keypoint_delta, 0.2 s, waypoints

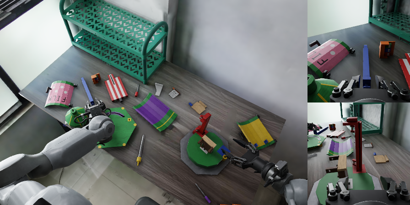R 308 963 377, -56 42 71, 78 0 62, 70. L -301 1034 637, -37 51 78, 91 0 42, 35. Camera 1073, 0 86 52, 100 0 0

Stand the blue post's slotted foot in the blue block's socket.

R500500500497500497504499503 L500498502502500503494501498
